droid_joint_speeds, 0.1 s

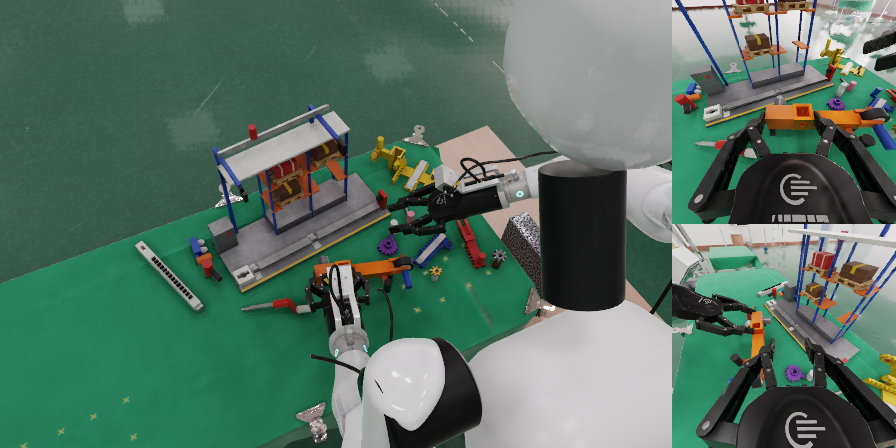R joints 63 -57 -37 30 -56 -68 -24, 490 -73 151, 40 81 -44, 90 -43 4, 52. L joints -10 84 15 -83 141 3 -53, 456 87 86, 85 -27 -45, -29 -96 1, 81. Camera -133 351 1196, 52 -24 -82, -42 -91 0

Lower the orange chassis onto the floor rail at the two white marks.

[0.00, 0.00, 0.00, 0.00, 0.00, 0.00, 0.00, 0.47, 0.01, 0.00, -0.01, -0.01, 0.01, 0.00, -0.01, 0.60]
